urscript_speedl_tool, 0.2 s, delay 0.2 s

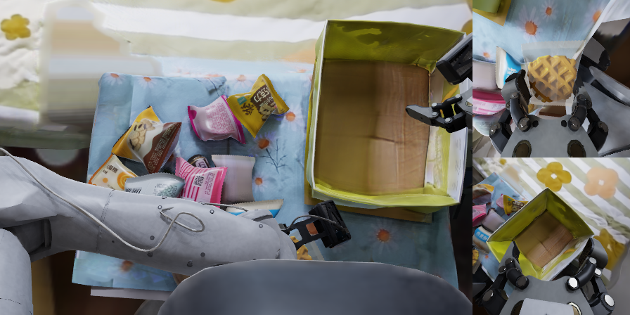R 303 812 249, -48 67 56, 76 -1 65, 121. L 81 953 -26, 21 98 -6, 41 -15 -90, 84. Camera 1054, 0 99 16, 100 0 0

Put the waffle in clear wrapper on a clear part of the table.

speedl(in_tool([0.000, 0.000, 0.000, 0.00, 0.00, 0.00]), a=5) # right
rq_move(0) # right
speedl(in_tool([0.110, 0.042, 0.102, 0.01, 0.16, 0.48]), a=5) # left
rq_move(86) # left
